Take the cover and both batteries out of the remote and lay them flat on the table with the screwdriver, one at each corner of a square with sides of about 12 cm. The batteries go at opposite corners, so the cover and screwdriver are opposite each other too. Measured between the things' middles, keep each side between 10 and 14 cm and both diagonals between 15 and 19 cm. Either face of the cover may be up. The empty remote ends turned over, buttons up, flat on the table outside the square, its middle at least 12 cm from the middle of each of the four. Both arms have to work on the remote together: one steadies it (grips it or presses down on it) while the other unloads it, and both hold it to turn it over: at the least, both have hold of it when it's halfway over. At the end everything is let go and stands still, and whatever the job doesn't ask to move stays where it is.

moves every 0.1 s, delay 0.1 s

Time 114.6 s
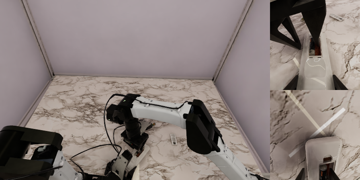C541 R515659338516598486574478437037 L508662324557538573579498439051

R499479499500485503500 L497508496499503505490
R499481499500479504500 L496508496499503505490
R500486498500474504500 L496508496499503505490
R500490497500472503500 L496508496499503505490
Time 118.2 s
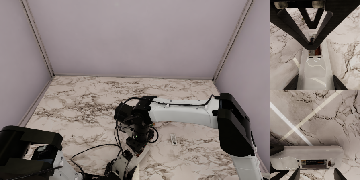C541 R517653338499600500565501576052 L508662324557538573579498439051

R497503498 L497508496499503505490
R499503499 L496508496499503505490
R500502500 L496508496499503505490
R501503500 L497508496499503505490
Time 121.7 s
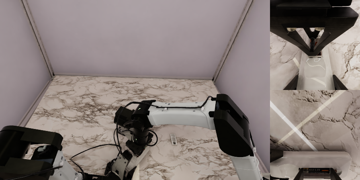C541 R516657337498600499564502577040 L508662324557538573579498439051

R502504499499500499505 L496508496500503505490
R502501499 L496508496500503505490
R502498499 L496508496500503505490
R502493499 L496508496500503505490
R502488499 L496508496500503505490
R502475499 L496508496500503505490
R502462500 L497508496500503505490
R501463500 L496508496500503505490
R499468501 L497508496500503505490
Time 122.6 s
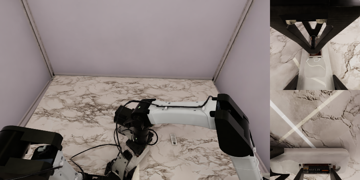C541 R517655337500600499564501577040 L508662324557538573579498439051

R501477500 L496508496499503505490
R500479500 L496508496499502505490
R497479502 L496508496499502505490
R496479502502500503500 L496508496499503505490
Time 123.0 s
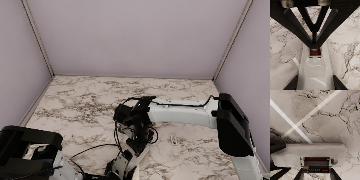C541 R517653337501600498564501577040 L508662324557538573579498439051

R496480502502500503500 L497508496499503505490
R498485501 L496508496499502505490
R499488501 L496508496499502505490
R499490500 L496508496499503505490
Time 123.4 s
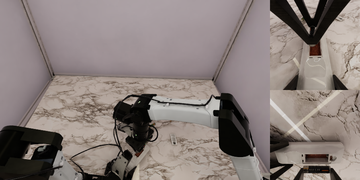C541 R517651337501600498564501577040 L508662324557538573579498439051

R498491501501500503500 L496508496499503505490
R498493501 L496508496499503505490
R498496501 L496508496499503505490
L496508496499503505490
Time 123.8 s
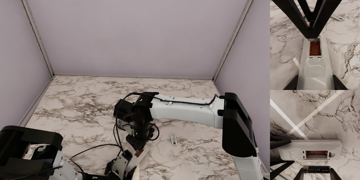C541 R517648337499600499564502577040 L508662324557538573579498439051

R500503500 L496508496499502505490
R501503500 L496508496499502505490
R501503500 L496508496499503505490
R501503500 L496508496499502505490
R501503500 L496508496499503505490
R501503500 L496508496499503505490
R501503500 L496508496499502505490
R501503500 L496508496499502505490
R501503500 L496508496499502505490
R513503508500503499500 L496508496499503505490
R526503517499506499500 L496508496499502505490
R537504524499509499500 L497508496499503505490
R530500523500508500500 L496508496499502505490
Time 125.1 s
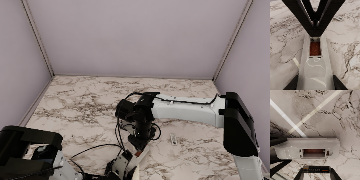C541 R521649338501600498566501575040 L508662324557538573579498439051

R527496524502508502500 L496508496499502505490
R526496522502507503500 L496508496499503505490
R533499522501507502500 L496508496499503505490
R527499520501506502500 L496508496499502505490
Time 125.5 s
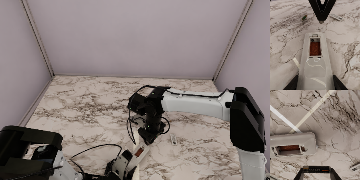C541 R530649345501600497572501569040 L508662324557538573579498439051

R527499523501507502500 L496508496499502505490
R527500522501507502500 L496508496499503505490
R533501524501507501500 L497508496499503505490
R527500519501506501500 L496508496499502505490
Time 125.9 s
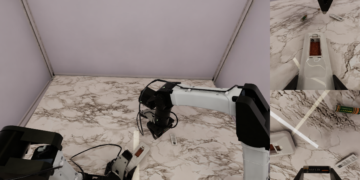C541 R540649352501600496578501563040 L508662324557538573579498439051

R529499521502507501500 L496508496499502505490
R529499521501506501500 L496508496499503505490
R534500523501507501500 L496508496499503505490
R528500520501506501500 L496508496499502505490
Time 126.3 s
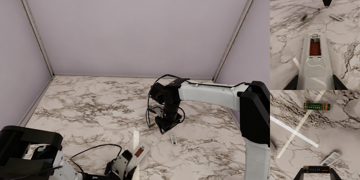C541 R549649358501600496582502557040 L508662324557538573579498439051

R530501520501507501500 L496508496499502505490
R530500519501506501500 L496508496499503505490
R534500523501507501500 L496508496499502505490
R529500519501506501500 L496508496499502505490
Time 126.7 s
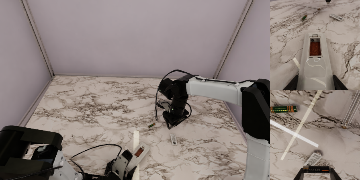C541 R558649365500600496587502550040 L508662324557538573579498439051

R530500520501506500500 L496508496499503505490
R529501520501506500500 L496508496499503505490
R533501523501507500500 L496508496499502505490
R527501520501506500500 L496508496499502505490
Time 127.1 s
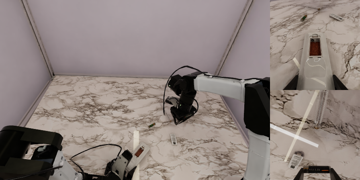C541 R568649371500600496590502543040 L508662324557538573579498439051

R525508521501506500500 L496508496499503505490
R520513520500504500500 L496508496499503505490
R518517520500504500500 L496508496499502505490
R514517517500503500500 L496508496499502505490
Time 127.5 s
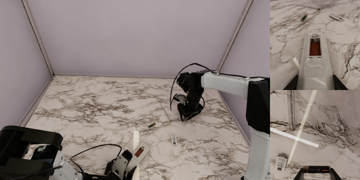C541 R576650375500600496593502537040 L508662324557538573579498439051

R508519513 L496508496499503505490
R501519510 L497508496499503505490
R499522507 L496508496499503505490
R499525503 L496508496499502505490
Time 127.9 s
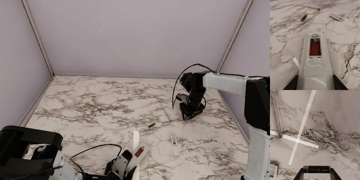C541 R579652379499600497594502535040 L508662324557538573579498439051

R501526500 L496508496499503505490
R501523499 L496508496499502505490
R501522499 L496508496499503505490
R501522499 L496508496499502505490
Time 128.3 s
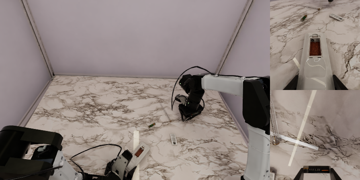C541 R579655380499600498594502535040 L508662324557538573579498439051

R502523498 L496508496499503505490
R502522497 L496508496499503505490
R502520497 L496508496499502505490
R502517497 L496508496499503505490
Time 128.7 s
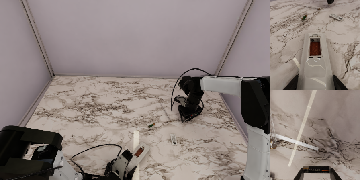C541 R579658380499600498594502535040 L508662324557538573579498439051

R502516497498501499516 L496508496499503505490
R502515497497501499516 L496508496499502505490
R502515496497501499512 L496508496499502505490
R502513497 L496508496499502505490
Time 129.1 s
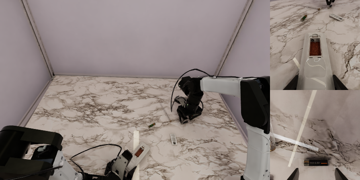C541 R579659380499600498594502535055 L508662324557538573579498439051

R501508497 L496508496499503505490
R500502500 L496508496499503505490
L497508496499502505490
L496508496499502505490
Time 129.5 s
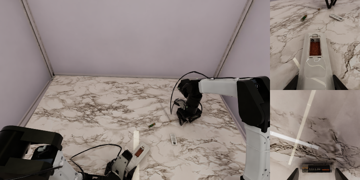C541 R579662379499600496594502535055 L508662324557538573579498439051

L496508496499502505490
L496508496499502505490
L497508496499503505490
L497508496499503505490
L496508496499502505490
L496508496499502505490
L497508496499502505490
L496508496499503505490
L496508496499502505490
L496508496499503505490
L496508496499502505490
R500491500 L497494497504505505490
R500483500 L498480498508507505490
R498470500497501508500 L498469501513510505490
R497458499494503515500 L499458506517510503490
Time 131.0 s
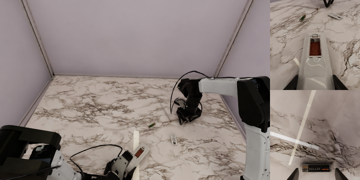C541 R579661380499600496594502534055 L508662323558539571576504435051

R491456493492504521505 L503456511520511499490
R487458486490504524505 L506454514522513496490
R477463476489502525509 L509451517524514493490
R470463474490501527506 L510448518525514491490
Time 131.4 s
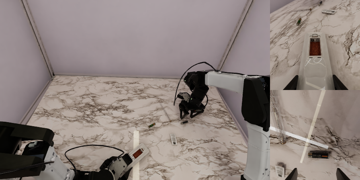C541 R578653380483598489595519526060 L504661324564539567564523426051

R466461475491501528509 L509447521527513490490
R465459476492502529506 L508446523528513489490
R466460476492503529509 L506446524529513489490
R467461476491504530506 L505446524530513489490
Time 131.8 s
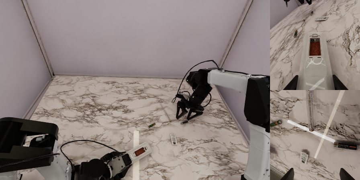C541 R570647374461590480588542520071 L505658328574532559548537420051

R468464474490505530509 L504445523531513489490
R468468471488505529506 L504445523531513489490
R467471470488505529507 L503443523530513491490
R475475478491504523500 L505446517524509489490
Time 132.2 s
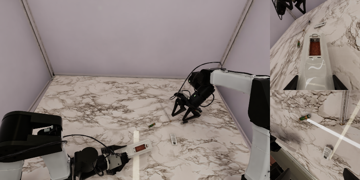C541 R562641368441576475577563512081 L504656334582525551532553422051

R482479486496503516500 L506447511519505486490
R489482493499502511500 L507448506515502484490
R492485495501501508500 L506449507513499483490
R494486494501500507500 L506449508511498482490
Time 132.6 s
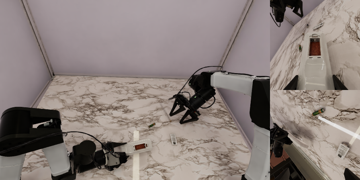C541 R558638365432567472569572504083 L503655336586525546523561424051

R495487494501500506500 L506449509510497482490
R496489495502500505500 L505450509509497482490
R497493497501500503500 L505450508509497482490
R499498499 L505451508508497482490
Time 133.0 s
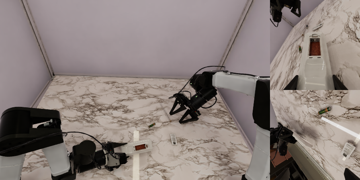C541 R557636364429565473566575504083 L503655335586524545522562425051

R499501500 L505454507508497482490
R500503500 L505461506507498485490
R500503500 L504471504505498488490
R500503500 L503477503504499490490
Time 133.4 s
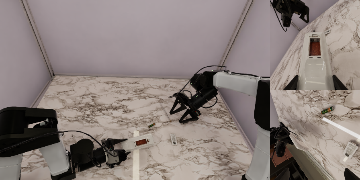C541 R557634364428563473565576504083 L504648337587516548528564428051

R500503500 L504480502503500492490
R500503500 L504482501503500492490
R500503500 L504482501503501492490
R500503500 L503483501503501493490
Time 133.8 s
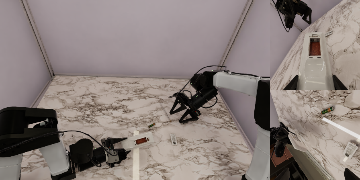C541 R557634364427563473565576504083 L504647337586514548529564429051

R500503500 L503484500503501493490
R500503500 L502485500503500493490
R500503500 L502485500503500493490
R501502500 L502485500503500493490
R500502500 L501486500503500494490
R500502500 L501486499503500494490
R500502500 L501486500502500494490
L501486500502500494490
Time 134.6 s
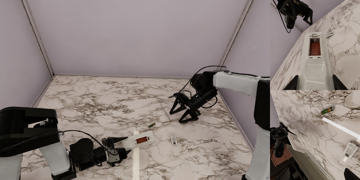C541 R557634364428563473565576504083 L505647338586513549530564429051

L501486501502500494490
L501486500503500494490
L501486500503500494490
L501486500503500494490
L501486501503500494490
R494498495498501506500 L503484506508505496490
R486496490495502513500 L505482510512511498490
R479495485493504519500 L506479514517515499490
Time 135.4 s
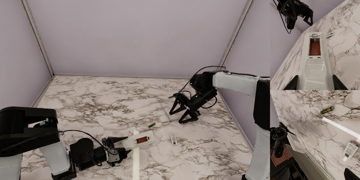C541 R556635363427563472564576503083 L505646339587512548530564429051

R474491483491505523500 L506480512520519501490
R471485485492506526500 L506482506522521502490
R470477488494506528500 L506484502523523503490
R471473489495507529500 L503485501523522503490
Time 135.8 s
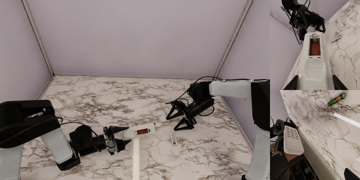C541 R551639357418548469553584491083 L505640347592505539523575437051

R471470489495507530500 L501486500523522503490
R473469491496507529500 L499490498522520503490
R475469495497505527500 L498493496519518503490
R479469499499504524500 L497496495516515503490
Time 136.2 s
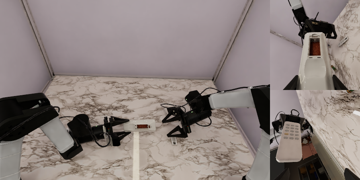C541 R543639351408528472534591478083 L505634351597497525515587452051

R484469505502502520500 L499502493511512503490
R487469503503501518500 L499503494509510503490
R489469500504500516500 L499503496508508503490
R490470498504499516500 L498503499507507503490
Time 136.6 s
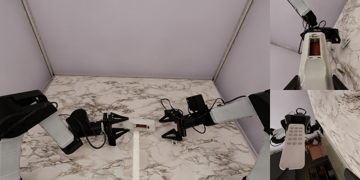C541 R539637350404514477521594471083 L504631351599494515511592462051

R491473497504499515500 L497503501507506503490
R491478496503499514500 L497503501507507503490
R493482494502500512500 L497504500506506503490
R496482493504499510500 L498507499503505503490
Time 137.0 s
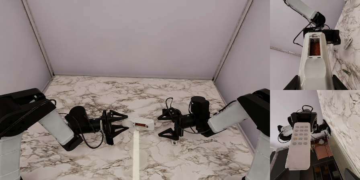C541 R535635350403504478511595469083 L503628352599492510511595470051

R498481495506500508500 L500509497500504504490
R501482498507500506500 L501510497499503504490
R501487498505501504500 L501510498499502504490
R501492498504501502500 L501510499498501504490
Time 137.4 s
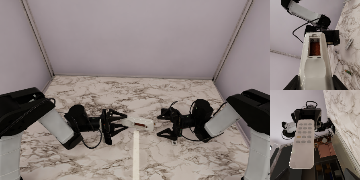C541 R534632349403499477506595470083 L503628352599491507510596473051

R501495498503501501500 L501511500497501504490
R501496499 L501510501497501504490
R501495499503500501500 L500511501496500504490
R501494500503500501500 L500511502496500504490
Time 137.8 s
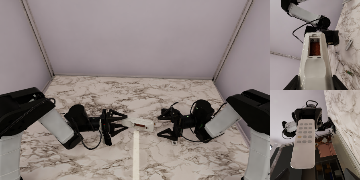C541 R534632349403498477505595470083 L503627352599491505510596475051

R500494500503500501500 L500512502495499504490
R500495500503500501500 L500512502495500504490
R500497500 L500511501495500504490
L500510501495500503490
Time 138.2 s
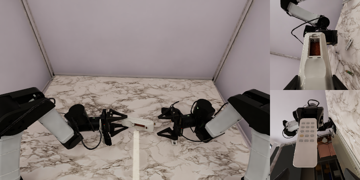C541 R535630349403498477504596472083 L503628352600492505509596475051

L500508500496500502490
L500505500
L500504500
L500503500
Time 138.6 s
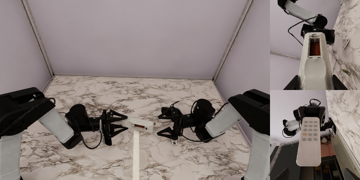C541 R535630349403498477504596473083 L503629352600494505507596472051

L500502500
hold
hold
hold
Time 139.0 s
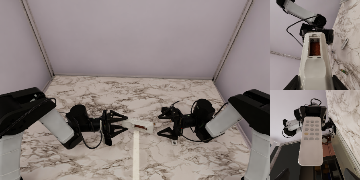C541 R535630349403498477504596473083 L503630352600494505507595471051

hold
R489496497499502499500
R481492495498503498500
R480491495498503498500
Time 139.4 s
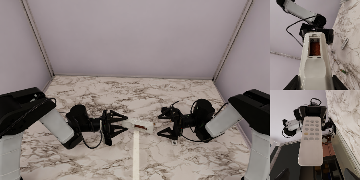C541 R533630348403498477505596473083 L503630352600494505507595470051

R480492497498504497500
R483497503498506497500
R483498504497506496500
R484496504498505497500
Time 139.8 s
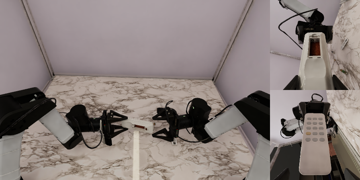C541 R528627344403500477506596472083 L503630352600494505507595470051

R487495506499504498500
R488495508501504499500
R488495508501503500500
R487494508502503501500
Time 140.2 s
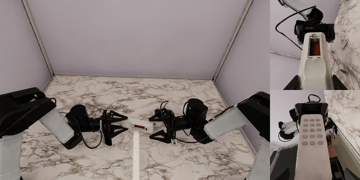C541 R525628343402502479509595470083 L503630352600494505507595470051

R487494507502502501500
R488494507502502501500
R491495508502502501487
R493496508501502501487
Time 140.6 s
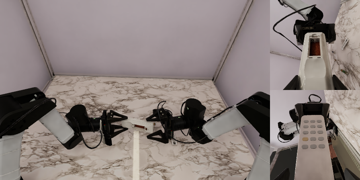C541 R522627343402502479509595471081 L503630352600494505507595471051

R495497509501502501491
R495497508
R495497508
R495497508
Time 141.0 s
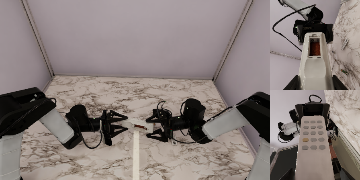C541 R522627343402502480508595471071 L503630352600494505507595471051

R495498507500501500460
R497501505500501500460
R498503502499500499472
R499501501499501500478 L501503499
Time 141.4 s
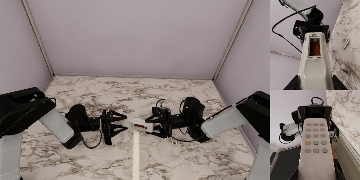C541 R521626345402502481507596472051 L503629352600493506508596472051

R499501501499501500478 L501502499
R500501501499501500478 L501502499
L501502499
L501502499
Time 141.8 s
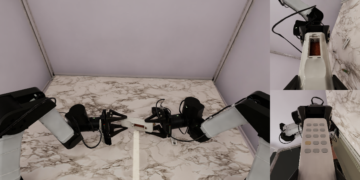C541 R521626345402502481507596472051 L503629353600493506508596472051

L501502499
L501502499
L501502499
L501502499
L501502499
L501502499
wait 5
R500502500506500501490 L500501500505500502490
R500503500512500502490 L500499500511500503490
R500504500519500503490 L500498500519500505490
R500503500525500505490 L500496501524500506490
R500504500528501505490 L501495501528500507490
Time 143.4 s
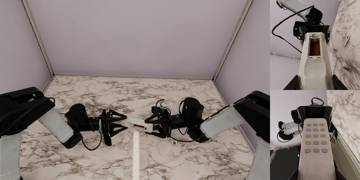C541 R521627345402502480506598480051 L502629353600495506506598480051

R500504500530501506490 L501496501529500507490
R500504501529501505490 L501496501528501506490
R500504501527501505490 L501497501526501506490
R500503501522501504490 L501498501522501505490
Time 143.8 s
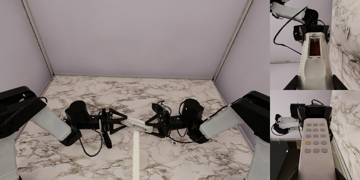C541 R521628345402502480501600505051 L502628353600498506501600504051

R500502501519501504490 L501498501519501505490
R500500501513501503490 L501499500513501504490
R500499500509501502490 L501499500509501503490
R500499500505501501490 L501500500505501502490
